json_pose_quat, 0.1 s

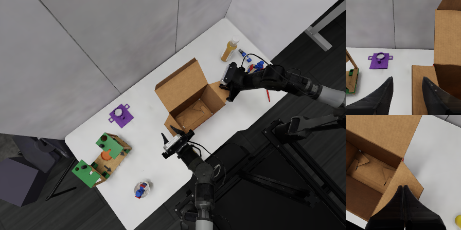R 353 -134 258, 44 23 -87, 46 -89 -1, 0. L 342 167 255, 87 1 -49, 4 -100 4, 40. Camera 280 197 948, 15 -13 -98, -62 -78 1
{"right": {"position": [0.353, -0.134, 0.258], "rotation": [0.063, -0.940, -0.228, -0.247], "gripper": 0.000}, "left": {"position": [0.342, 0.167, 0.255], "rotation": [0.006, 0.863, 0.025, 0.504], "gripper": 0.040}}

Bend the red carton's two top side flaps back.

{"right": {"position": [0.352, -0.140, 0.254], "rotation": [0.065, -0.937, -0.230, -0.254]}, "left": {"position": [0.342, 0.174, 0.244], "rotation": [-0.006, 0.867, 0.022, 0.498]}}
